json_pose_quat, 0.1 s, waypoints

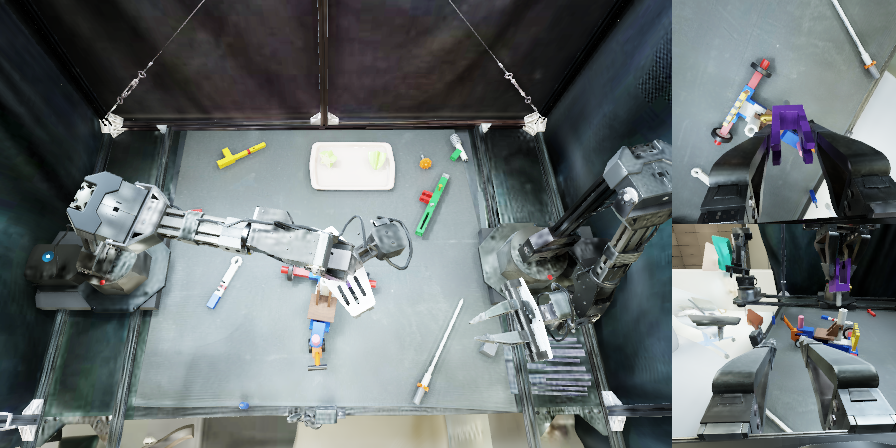R -178 -282 191, -18 98 5, 98 18 0, 20. L -100 -49 226, 8 -28 -96, -90 -44 5, 34. Camera -319 -5 974, 41 -2 -91, -2 -100 2
{"right": {"position": [-0.178, -0.282, 0.191], "rotation": [0.555, -0.441, -0.529, -0.466], "gripper": 0.020}, "left": {"position": [-0.100, -0.049, 0.226], "rotation": [0.099, 0.840, -0.522, 0.110], "gripper": 0.034}}

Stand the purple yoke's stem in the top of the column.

{"right": {"rotation": [0.555, -0.444, -0.529, -0.464]}, "left": {"position": [-0.074, -0.015, 0.221], "rotation": [0.014, 0.865, -0.501, 0.009], "gripper": 0.000}}
